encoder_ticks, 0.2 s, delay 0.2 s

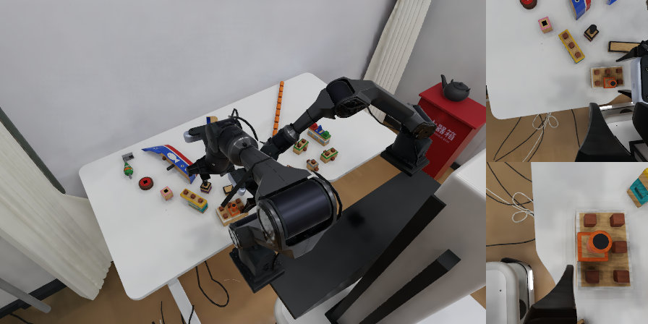R joints 63 148 -95 34 16 -52, 211 196 61, 5 49 -87, 99 -11 -1, 78. L joints -5 54 -32 5 50 0, 193 292 297, 33 1 -94, -17 -98 -7, 37. Camera -257 508 932, 53 -37 -77, -57 -82 0
2763,3726,968,2430,2227,1458,78,1987,2657,1688,2102,2622,2052,37

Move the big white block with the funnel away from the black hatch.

2765,3740,951,2422,2224,1470,78,1987,2657,1688,2102,2622,2052,36
